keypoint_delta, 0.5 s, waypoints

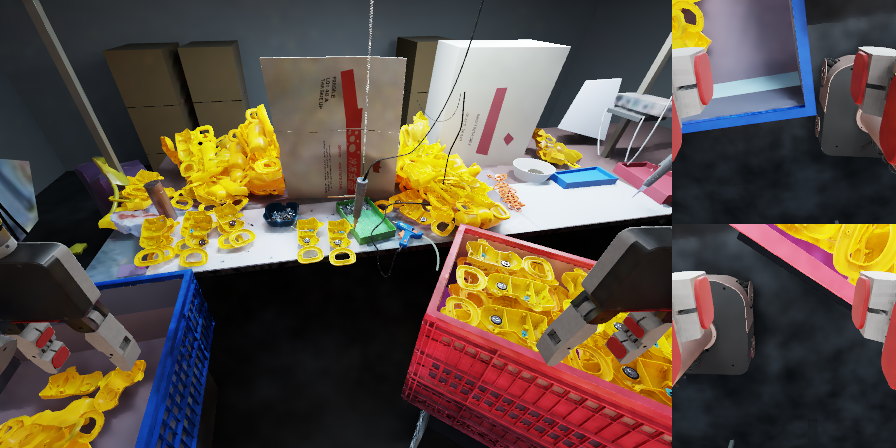R 423 484 266, 0 100 0, 100 0 0, 106. L -437 507 268, -3 100 0, 100 3 1, 106. Base. Head 0 37. Camera 713, 0 60 80, 100 1 0

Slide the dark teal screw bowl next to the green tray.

R500500500500500500500500500 L501500500496500499505500500 B511501494
